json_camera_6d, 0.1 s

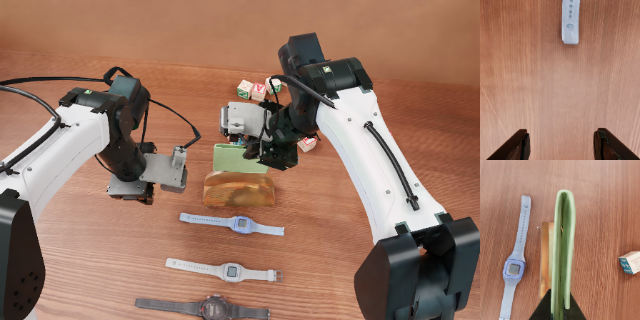R 17 -14 713, -54 35 77, 1 -91 42, 5. L -172 58 775, 14 52 84, -7 85 -51, 37. Camera 805, 2 -50 -87
{"right": {"position": [0.017, -0.014, 0.713], "rotation": [-0.844, -0.229, -0.484, 0.007, -0.908, 0.418], "gripper": 0.005}, "left": {"position": [-0.172, 0.058, 0.775], "rotation": [0.987, -0.018, -0.159, -0.067, 0.855, -0.514], "gripper": 0.037}}

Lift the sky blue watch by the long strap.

{"right": {"position": [0.026, -0.016, 0.684], "rotation": [-0.823, -0.282, -0.493, 0.064, -0.909, 0.413], "gripper": 0.000}, "left": {"position": [-0.173, 0.058, 0.775], "rotation": [0.987, -0.019, -0.159, -0.067, 0.855, -0.515], "gripper": 0.036}}
